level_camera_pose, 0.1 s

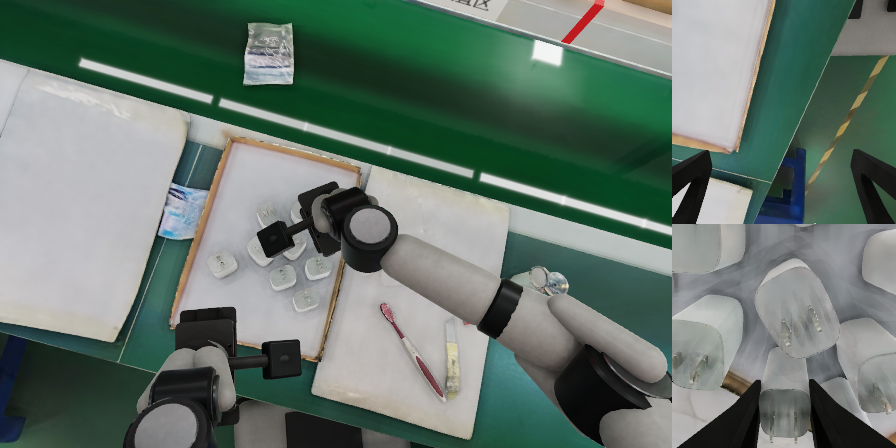R 61 737 196, 0 100 -2, -42 1 91, 30. L -90 647 -12, 0 100 0, 9 0 -100, 89. Camera 796, 10 96 28, 99 -11 0
R515684299500600498458501591030 L477662247500600500509500400089

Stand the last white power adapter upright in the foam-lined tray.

R515685300501600499457501591045
